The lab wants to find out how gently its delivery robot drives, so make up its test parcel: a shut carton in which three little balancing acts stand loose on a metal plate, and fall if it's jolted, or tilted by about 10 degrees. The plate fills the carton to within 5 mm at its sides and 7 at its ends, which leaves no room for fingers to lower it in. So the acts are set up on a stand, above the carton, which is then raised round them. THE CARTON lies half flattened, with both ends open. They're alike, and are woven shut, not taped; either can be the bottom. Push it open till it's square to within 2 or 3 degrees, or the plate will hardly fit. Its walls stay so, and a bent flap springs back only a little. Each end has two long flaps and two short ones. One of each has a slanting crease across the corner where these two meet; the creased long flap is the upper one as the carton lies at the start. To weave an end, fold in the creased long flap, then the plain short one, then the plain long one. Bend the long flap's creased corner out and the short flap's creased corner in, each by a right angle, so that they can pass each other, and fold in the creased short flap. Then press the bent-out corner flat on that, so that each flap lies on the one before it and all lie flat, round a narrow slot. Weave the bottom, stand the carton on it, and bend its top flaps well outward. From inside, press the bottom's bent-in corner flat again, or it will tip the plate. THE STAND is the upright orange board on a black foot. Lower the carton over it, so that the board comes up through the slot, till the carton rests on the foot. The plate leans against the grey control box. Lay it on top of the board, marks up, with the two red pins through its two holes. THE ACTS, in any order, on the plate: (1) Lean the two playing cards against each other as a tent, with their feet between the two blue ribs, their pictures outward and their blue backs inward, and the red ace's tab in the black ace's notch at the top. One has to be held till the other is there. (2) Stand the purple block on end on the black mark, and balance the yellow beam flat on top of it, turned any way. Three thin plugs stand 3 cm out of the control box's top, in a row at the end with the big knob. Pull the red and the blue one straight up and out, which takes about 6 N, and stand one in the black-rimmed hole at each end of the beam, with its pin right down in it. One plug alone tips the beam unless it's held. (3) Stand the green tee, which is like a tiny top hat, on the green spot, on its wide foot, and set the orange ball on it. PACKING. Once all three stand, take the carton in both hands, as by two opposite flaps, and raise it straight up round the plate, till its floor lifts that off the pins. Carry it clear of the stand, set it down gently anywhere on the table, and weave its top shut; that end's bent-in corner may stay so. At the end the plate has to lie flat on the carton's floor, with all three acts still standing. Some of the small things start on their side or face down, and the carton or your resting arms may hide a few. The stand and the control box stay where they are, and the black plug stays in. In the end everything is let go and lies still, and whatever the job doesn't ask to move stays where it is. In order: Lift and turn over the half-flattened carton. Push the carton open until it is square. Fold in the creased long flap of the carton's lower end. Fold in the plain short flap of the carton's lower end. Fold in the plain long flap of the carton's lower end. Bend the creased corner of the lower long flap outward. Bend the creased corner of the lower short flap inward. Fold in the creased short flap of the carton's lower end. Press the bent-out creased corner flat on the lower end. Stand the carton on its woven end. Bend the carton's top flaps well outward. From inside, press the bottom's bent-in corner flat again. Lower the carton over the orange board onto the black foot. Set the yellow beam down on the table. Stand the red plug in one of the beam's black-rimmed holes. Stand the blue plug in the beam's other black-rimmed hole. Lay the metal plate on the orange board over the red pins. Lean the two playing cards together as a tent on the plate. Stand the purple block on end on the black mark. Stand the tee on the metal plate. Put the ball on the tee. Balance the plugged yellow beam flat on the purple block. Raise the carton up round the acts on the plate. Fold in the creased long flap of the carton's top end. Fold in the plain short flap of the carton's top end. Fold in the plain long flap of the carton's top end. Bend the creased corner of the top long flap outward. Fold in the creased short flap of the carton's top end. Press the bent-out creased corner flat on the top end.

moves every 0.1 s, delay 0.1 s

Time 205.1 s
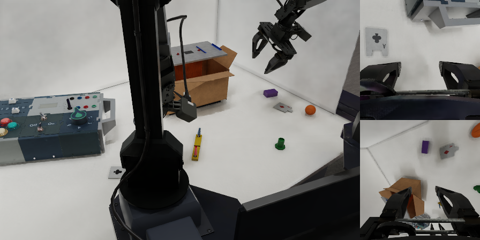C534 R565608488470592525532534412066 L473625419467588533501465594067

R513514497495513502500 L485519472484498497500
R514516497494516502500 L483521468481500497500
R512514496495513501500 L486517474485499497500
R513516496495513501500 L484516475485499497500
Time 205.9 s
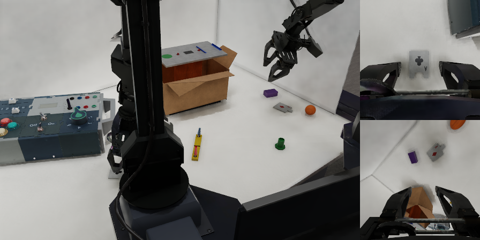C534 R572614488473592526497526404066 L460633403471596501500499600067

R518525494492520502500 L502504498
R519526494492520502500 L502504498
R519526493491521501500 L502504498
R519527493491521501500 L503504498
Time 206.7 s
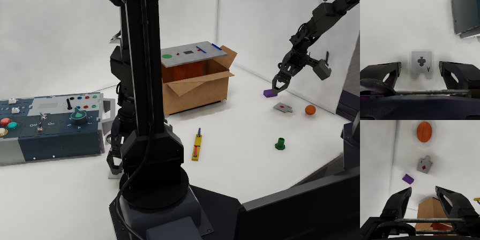C534 R581627488479594525447511416066 L460634403472596499500501600067

R514521492493513500500
R511515492495508500500
R509514492495507500500
R509514492495507500500
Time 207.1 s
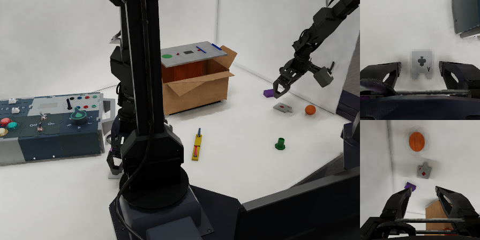C534 R585631487480595524435506424066 L460635403472596498500502600067

R509515491495507499500
R509514492495507499500
R509514492495507499500
R510514492495507499500
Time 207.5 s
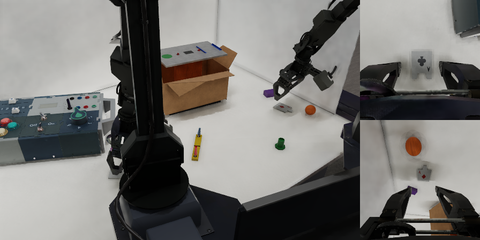C534 R586634487481595523429503430066 L460635403472596498500502600067

R508512492496505499500
R506509492497502499500
R505507492497500499500
R504507492497500499500
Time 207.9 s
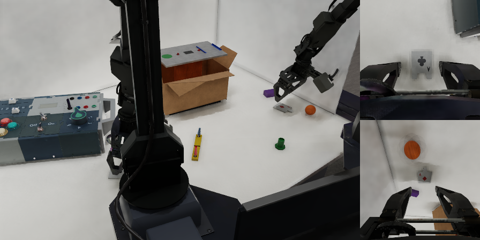C534 R587635487482596523426502433066 L460635403472596498500502600067

R504507492497500499500
R504507492497500499500
R503505493
R502503496
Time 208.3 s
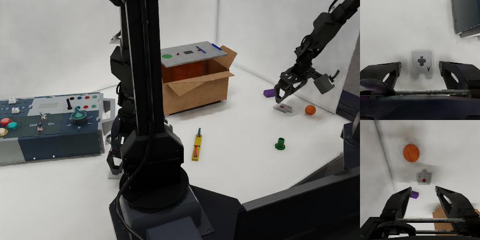C534 R588636486483596522425502434066 L460635403472596498500502600067

R501502498
hold
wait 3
R500507499 L500508500
R500513498 L501514499
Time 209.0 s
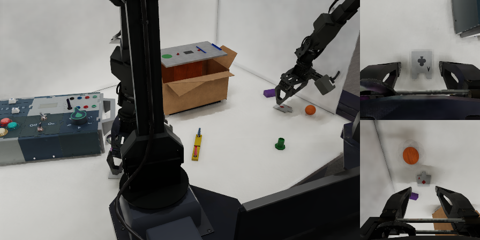C534 R588637485483596521426501433066 L460635403472596499500502600067

R499514498 L501516499
R499510499 L501512498
R499508499 L501510497
R499508500 L501510496
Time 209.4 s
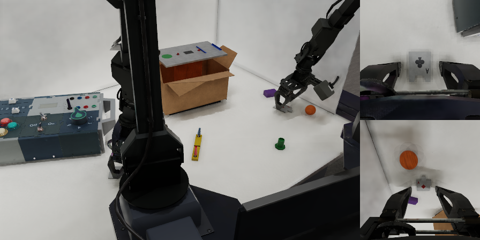C534 R588642485483596520425501433066 L460639404472596499501501600067

R499508500 L501509496
R499507501 L501509496
R499507500 L502510496
R500507500 L502510496
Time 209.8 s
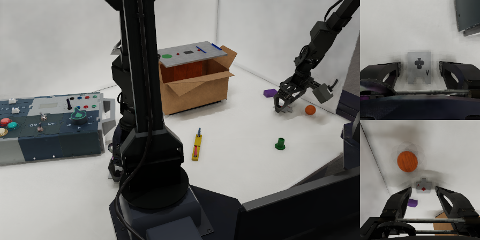C534 R588644485483596520426501433066 L460642404472596499501501600067

R500505500 L501506496
R499502500 L501503496
L501502496
L501501496
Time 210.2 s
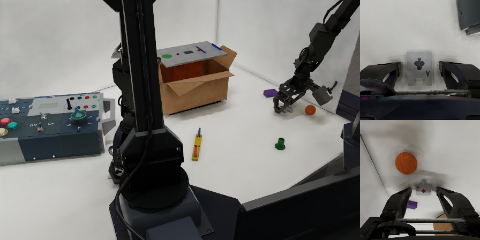C534 R588646485483596520426501433066 L460644404472596499501501600067

L501501496
L501501496
L501501496
L501501496
L501501497
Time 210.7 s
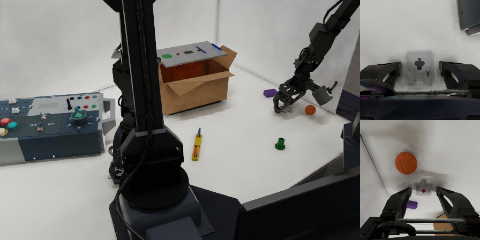C534 R588646485483596521425501433066 L460644403472596499500501600067

hold
hold
R500502500 L500502500
R500503500 L500503500
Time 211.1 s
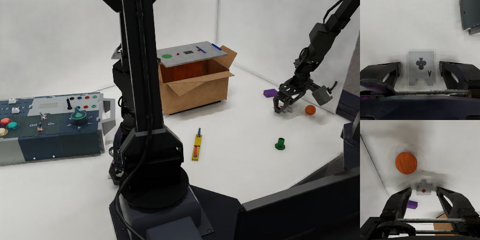C534 R588646485483596521425501434066 L460644403472596499500501600067

R501504500 L500502500
R501503499
R500502499
R501502499
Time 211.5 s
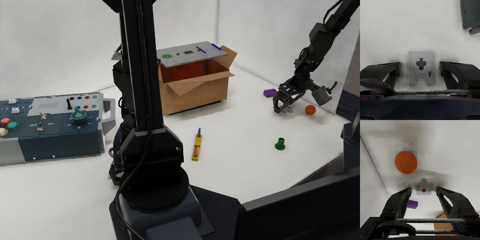C534 R588646485482596521425501434066 L460645403472596499500501600067

R501503499
R501502499
R500502499
R501502499
R501503499
R501502499
R501502499
R500502499
R501503499
R501502499 L500503500
R501502499 L500505500
R501502499 L500504500
R500503499 L501503500
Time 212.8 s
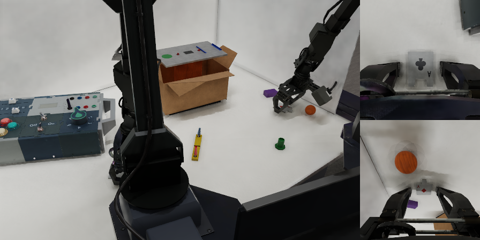C534 R588646485482596521425501434066 L460645403471596499500501600068

R501503499 L501504499
R501502499 L501504500
R501503498 L501504499
R501502499 L501504499
R501502499 L501504499
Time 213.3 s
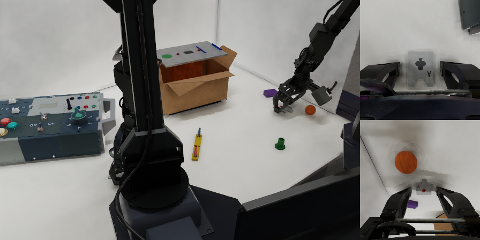C534 R588646485482596522425501434066 L460645403471596499501501600068

R500503499 L501504499
R500503499 L501504499
R500502499 L501504500
R501503498 L501504499
R501503498 L501504499
R501503499 L501504499
R500501499499499499489 L501501499500499498488
R500499499499499499489 L501498499500500498488
R501499499499499499471 L501498499500500499470
R502500499500499500476 L499499499500499500476
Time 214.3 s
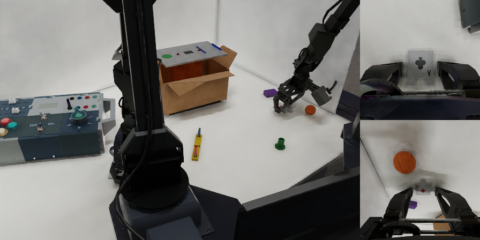C534 R588646485483596521426501433052 L461645403472596499501501600052

R501500501500500500487 L499499499500499500488
R501500501500500500491 L498499500500499500492
R500499500500500500491 L498499499500499500492
R501499500500500500491 L498499499500499500492
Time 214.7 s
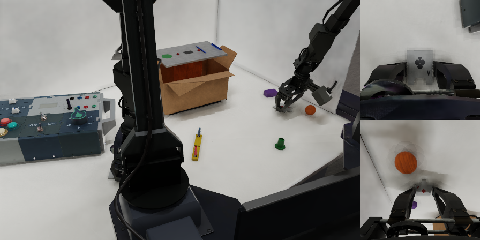C534 R588646485483596521426501433043 L461645403473596499501501600043

hold
hold
hold
hold
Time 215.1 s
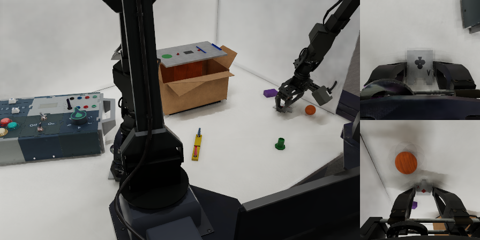C534 R588646485483596521426501433043 L461645403473596499500501600043

hold
hold
hold
R498486500 L502486502
R496473500501498500490 L502473503
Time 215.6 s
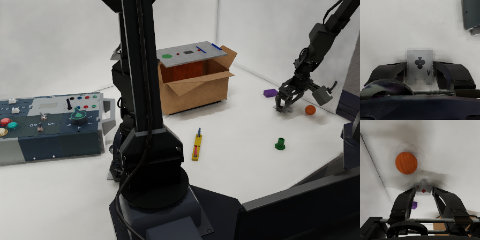C534 R588645485483596521426501433043 L460643403473596499501502600043

R489465500503490501490 L509461514501498495490
R482465499505483501490 L517455527503496491490
R484478500504486500490 L515468525504496492490
R489489500503493500490 L509484516503497496490
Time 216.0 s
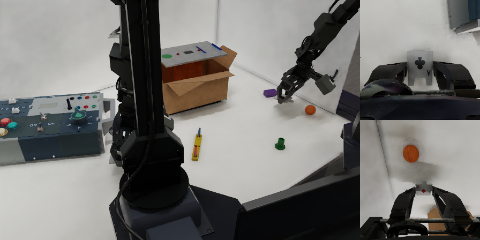C534 R586635484481596521433503426043 L463632406478598499500501600043

R493495503502497501490 L503495509
R494496503 L501497507
R495497503 L501498507
R495497503 L501498508
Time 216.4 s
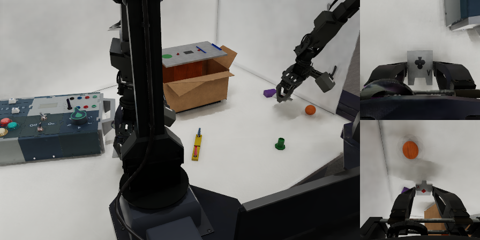C534 R585634484480596521435503424043 L464630408480598499497501600043

R495497503 L501498506
R496497503 L500499504
R498498502
hold
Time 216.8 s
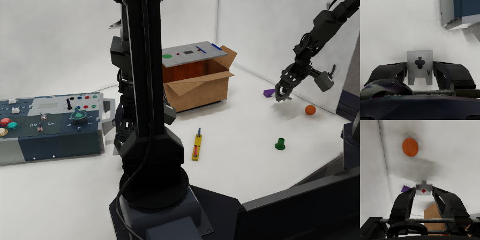C534 R584633484479595522436504423043 L464629409480598500498499600043

hold
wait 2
R495495500502495500490 L506490509500499497490
R490489500503490500490 L511479518501497493490
R486485499504487500490 L514472525502497491490
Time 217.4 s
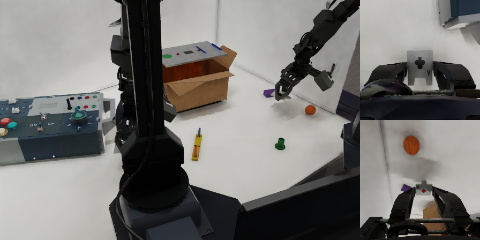C534 R583632484478595523439505421043 L465627411482598500497500600043

R490489499503491500490 L511478519502498494490
R491489499503491500490 L512478520502498494490
R489488499503489500490 L514475524503497492490
R487485499504487500490 L515471529503497491490
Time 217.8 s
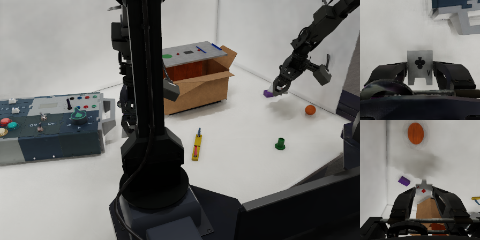C534 R579628484475594524450509414043 L469620418491600501493499600043

R490490499502491500490 L511478521503498493490
R491490500503491500490 L512479521503498493490
R490489500503489500490 L514477526503497491490
R488486500504487500490 L517475530502497490490
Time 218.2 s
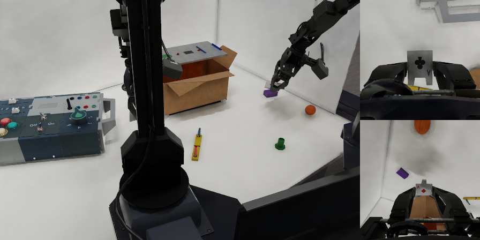C534 R576624484472593524462513408043 L473612427500600504489496599043

R491490500503491500490 L512482521502498493490
R490490500503491500490 L513482522502498492490
R490489500503489500490 L515480527503497491490
R487486500504487500490 L517477531503497489490
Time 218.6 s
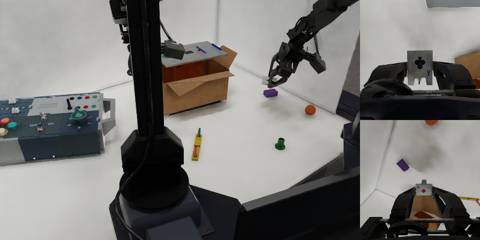C534 R573620484469592524475517405043 L478606435510599506485495599043

R491490501503491500490 L513483522502498492490
R491491501503491500490 L513483524502497492490
R490489501504489500490 L516481529503496491490
R488487500505487500490 L519478533504496489490
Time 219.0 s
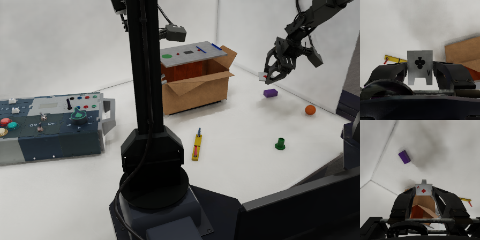C534 R569616484466591524488521403043 L482600444520598509482495598043

R491490500503491501490 L514483524503497492490
R491490501503492501490 L514483525503497492490
R490489502504490500490 L517482529503497490490
R489487502505487500490 L519480534504496488490
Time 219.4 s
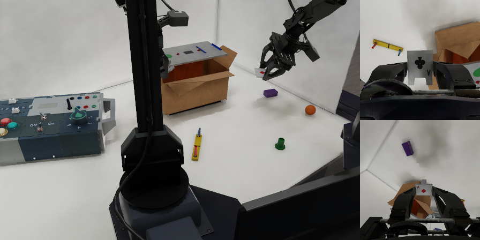C534 R566613484463590524500526403043 L487595454530595512477494597043

R492491501503491500490 L514485524503497491490
R492490502503491500490 L514485526503497491490
R490490501504489500490 L517483530503496490490
R488487501505487500490 L521481535504496488490
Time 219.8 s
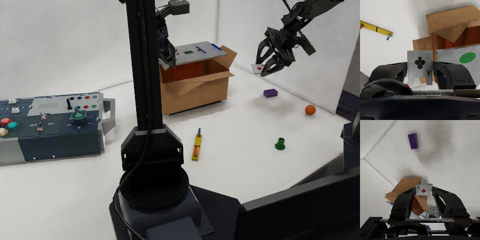C534 R563609484460589522513530406043 L492592463540590516472495596043

R491490501504491500490 L516484525504498491490
R491491501504491500490 L516486526504497491490
R490489502504489500490 L518485532504496489490
R489488502505487500490 L521484537504496488490
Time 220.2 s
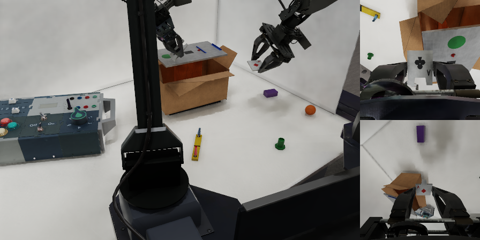C534 R560606484457588521528535411043 L498589475550584521467496594043

R492491502504491500490 L515486526504497491490
R492491502504491500490 L516487526504498491490
R490490502504489500490 L519487531505497489490
R489488502505488501490 L521487537505496487490
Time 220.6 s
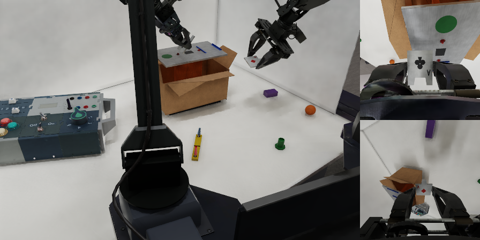C534 R558603485455587520538539416043 L503588483557578524464498593043

R492492501503491501490 L516488527504497491490
R491491503504490500490 L517491526504497491490
R490490503505487500490 L520493530505496490490
R489491502505487500490 L520495529505497491490
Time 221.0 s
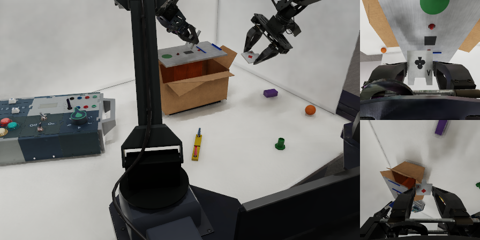C534 R555599485452586518551544426043 L509589495566569529459501591043

R488491502506485500490 L520500522504498494490
R486489503507482500490 L520505516503499496490
R485488504507481500490 L514500510503499498490
R485488505508480500490 L508493505503500499490
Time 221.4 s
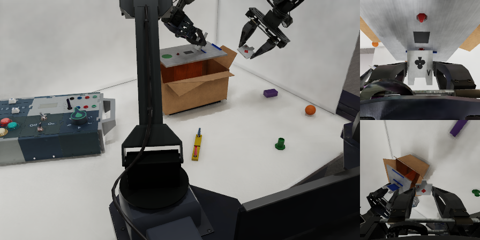C534 R552595486449584516563550440043 L515593500568566531457502590043

R486489504508480500490 L503488503503500499490
R486489505508480501490 L503487502503500499490
R486489505508480501490 L503488502
R487489506509481501490 L503488502
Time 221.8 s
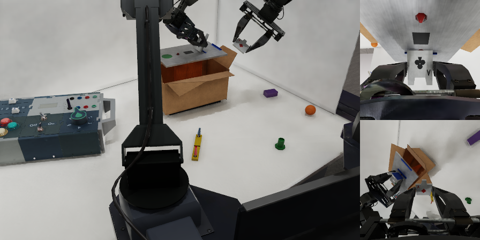C534 R547591487445583511576555464043 L515594501568566531457501590043

R489490506509481501490 L503488501
R489490506509481502490 L503489501
R489491507509481502490 L503490500
R489491508509481502490 L502492500
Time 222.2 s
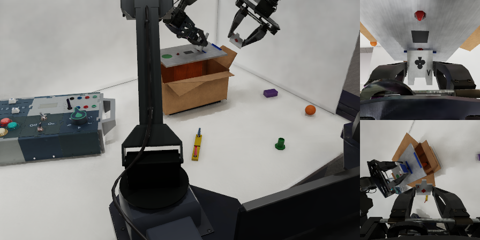C534 R543587488442581506581558492043 L515593501569565532457501590043

R491491509509481502490 L502493500
R492492509509482503490 L500496499
R493492510508482503490 L496497500
R494493510509482503490 L495499500
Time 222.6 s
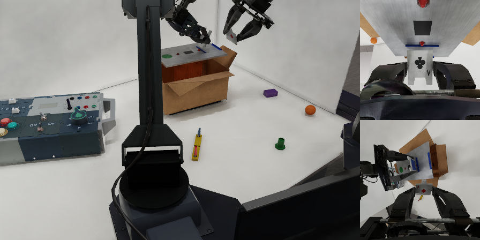C534 R540585490439580500578559520043 L517591501569564533458500591043

R494493511509482503490 L495501500
R494493511509482504490 L496501500
R495494511509482504490 L496501500
R495495511509483504490 L496502500
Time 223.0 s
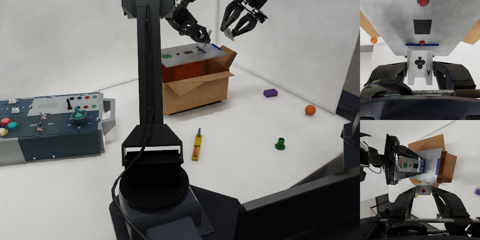C534 R537583492438578494568558546043 L517591501569564533458500591043

R496495511510483505490 L497501500
R496495511510482505490
R497495512510483505490
R496496512509483506490
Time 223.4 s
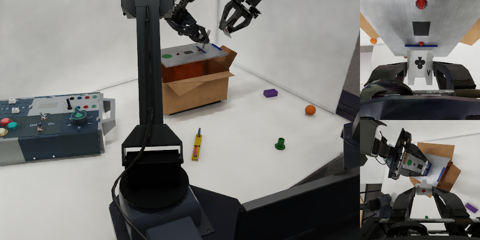C534 R536582495436576489551553568043 L516591501569565533457500590043

R497498512509483506490
R497497513509483506490
R499497513510483506490
R498498512510483507490
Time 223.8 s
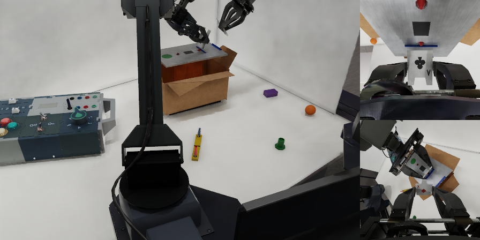C534 R534581498435574483530545584043 L516591501569565533457500590043

R499499512510483508490
R499499513510483508490
R500499513510484508490
R501500514510484508490
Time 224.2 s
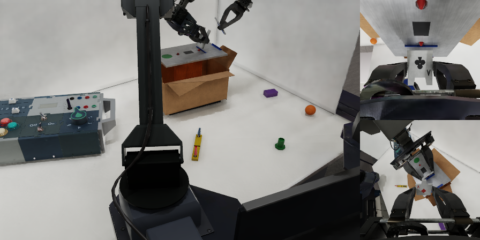C534 R533582502434572477505534594043 L516591501569565533457500590043

R501500513510484509490
R502501513509484509490
R504504514509484509490
R505505515509484510490
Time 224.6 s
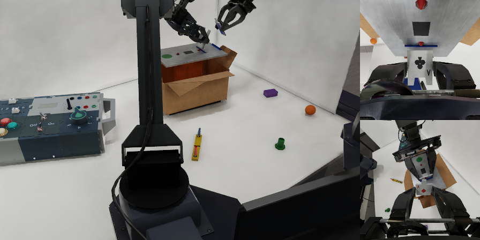C534 R533584506433569472480521596043 L516591501569565533457500590043

R504510515509485510490
R503512513508487510490
R502508509505491507490
R498505504502496504490
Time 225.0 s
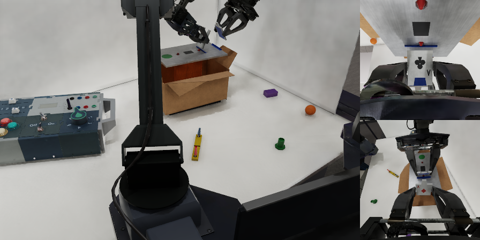C534 R534589510432565466460507592043 L516591501569565533457500590043

R495503501
R494503499
R494503498
R493504496
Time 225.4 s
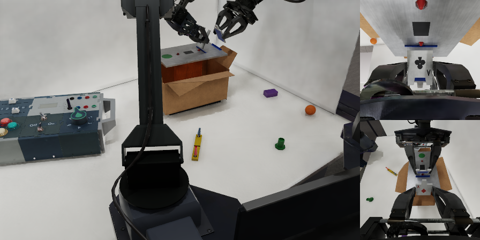C534 R533591511432565466458503591043 L516591501569565533457500590043

R493506495499499501490
R493506494
R494504495
R496502495
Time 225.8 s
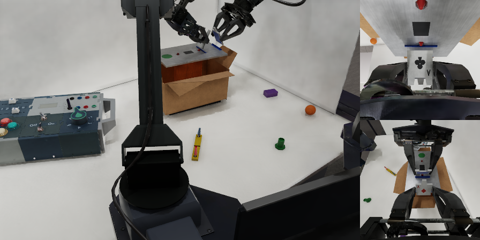C534 R532593510432565466458503590043 L516591501569565533457500590043

R497500496
R498500497
R499500497
R498500497
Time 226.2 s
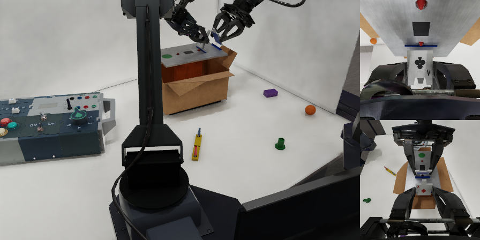C534 R531593510432565466457503590043 L516591501569565533457500590043

R499499498
R499499499
hold
hold
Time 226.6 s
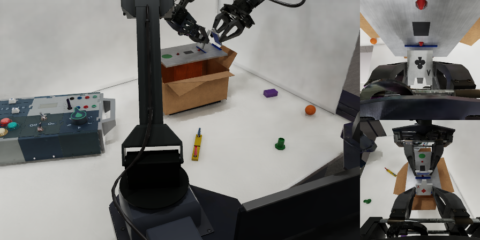C534 R531593509432564465458504590043 L516591501569565533457500590043

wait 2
R498500499500500502490 L502503502
R495501498499500503490 L504505503501500499490
R494501498499499503490 L506506504
R493503498 L508508504
R493504498 L509511503
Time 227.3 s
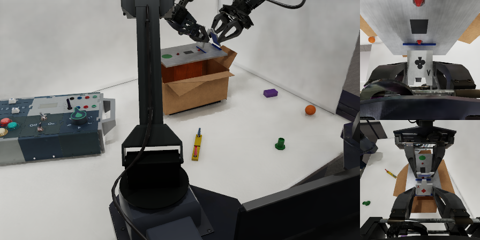C534 R530593508430562464457504590043 L516591502569563534456499590043

R494502499 L509511503
R496501499 L510509502
L508506502
L506505502
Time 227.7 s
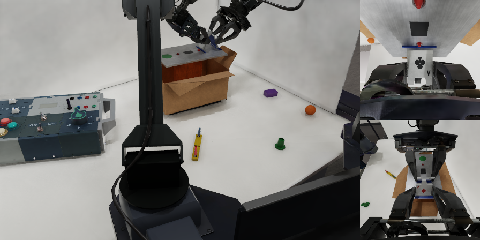C534 R528594508430561464457504590043 L517592502569564534456499590043

L505505502
L505505502
L505504501
L504502501
